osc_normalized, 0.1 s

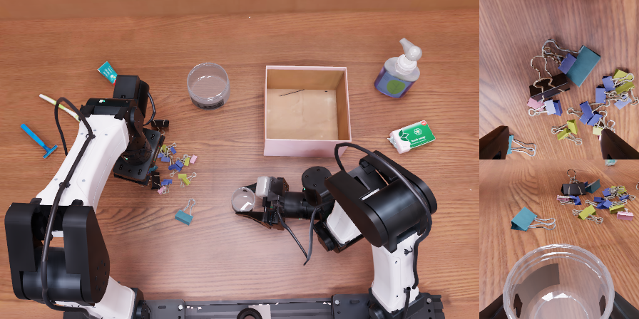R 235 21 31, 17 94 -30, 98 -18 -1, 50. L 304 226 89, 0 -1 -100, 96 -28 0, 61. Camera 25 32 908, 33 0 -94, -3 -100 -1

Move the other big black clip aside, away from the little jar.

[0.000, 0.000, 0.000, 0.000, 0.000, 0.000, 0.02, -0.002, 0.000, -0.011, 0.001, 0.005, -0.002, -0.35]
